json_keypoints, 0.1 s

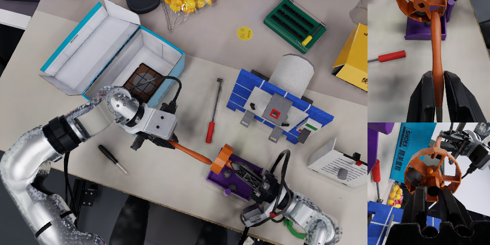R 278 -52 98, 19 98 -1, -39 8 92, 13. L 272 94 110, -5 -71 -71, -100 7 0, 12. Camera 140 12 807, 25 11 -96, 39 -92 0
{"right": {"points": [255.1, -169.5, 99.0, 284.6, -53.1, 82.9, 271.9, -50.4, 112.9]}, "left": {"points": [277.5, 178.3, 194.3, 255.9, 94.6, 109.6, 287.7, 92.5, 109.6]}}

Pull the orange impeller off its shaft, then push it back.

{"right": {"points": [255.2, -169.6, 99.0, 282.1, -52.7, 88.7, 274.4, -51.0, 107.1]}, "left": {"points": [281.4, 185.7, 194.1, 266.2, 102.1, 108.7, 286.2, 100.9, 108.6]}}
